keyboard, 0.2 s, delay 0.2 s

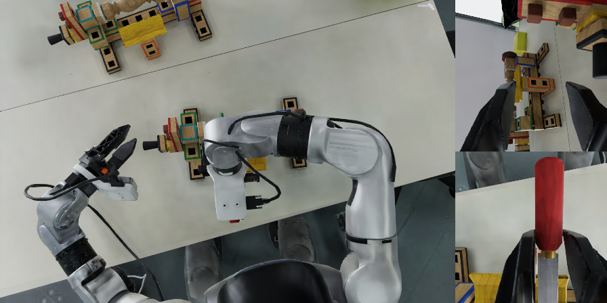R 7 715 46, 6 92 -39, -99 3 -10, 20. L -182 696 145, 58 26 77, 4 94 -35, 41. Camera 834, 0 99 17, 100 0 0

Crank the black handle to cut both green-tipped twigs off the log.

R> x20 L> x1
